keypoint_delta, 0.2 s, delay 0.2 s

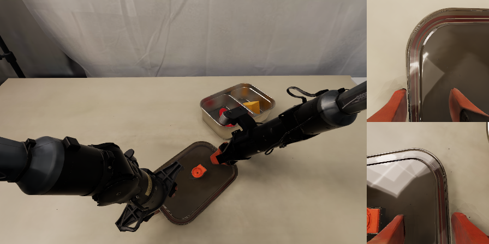R 95 454 329, -56 79 24, 71 32 63, 45. L -55 451 205, 21 94 26, 70 -33 63, 39. Camera 476, -1 71 71, 100 1 0

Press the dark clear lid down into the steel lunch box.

R485493487488489477486500487 L511485509513490507521496516
